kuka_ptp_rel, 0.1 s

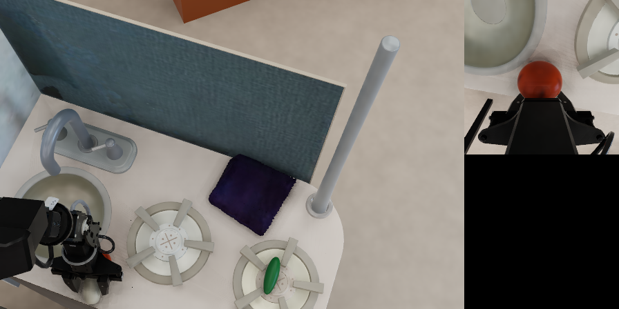R joints 11 31 44 0 29 0, 189 37 26, -26 -4 -96, 18 -98 -1, 36. Camera 100 -204 886, 37 11 -92, 28 -96 0

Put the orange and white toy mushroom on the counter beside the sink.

PTP_REL {A1 -0.03, A2 0.02, A3 -0.10, A4 -0.01, A5 0.11, A6 0.00}
GRIP(36.8)
